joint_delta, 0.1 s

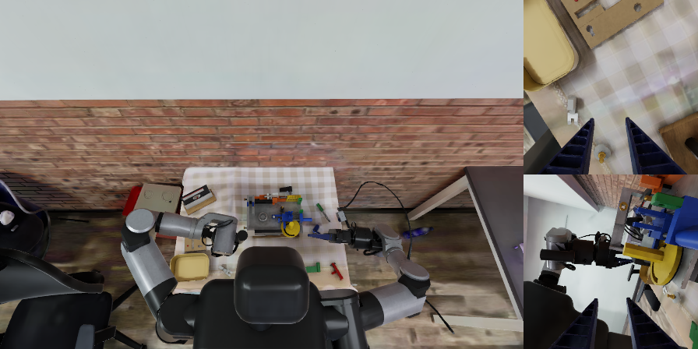R joints -27 -71 56 -71 0 -87 32, 283 -204 234, 13 99 6, 25 3 -97, 32. L joints -86 58 -86 -132 74 86 -73, 265 165 150, 11 23 -97, 91 -42 0, 35. Camera 25 -4 1296, 45 0 -89, -1 -100 0

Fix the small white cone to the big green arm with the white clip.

R502496497496508500482501 L514492484487477498490499
